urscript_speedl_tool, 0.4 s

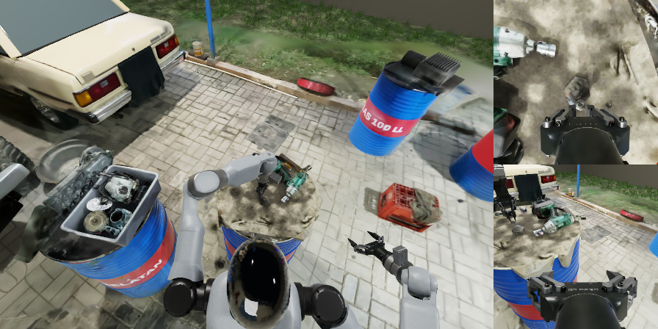R 521 1015 388, -24 57 78, 95 -3 31, 102. L 94 1116 650, 0 100 0, -55 0 -83, 19. Camera 1173, 1 79 62, 100 -1 0

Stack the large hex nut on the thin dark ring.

speedl(in_tool([0.000, 0.000, 0.000, 0.00, 0.00, 0.00]), a=5) # right
rq_move(0) # right
speedl(in_tool([0.029, -0.014, 0.012, -0.01, 0.00, -0.01]), a=5) # left
rq_move(223) # left
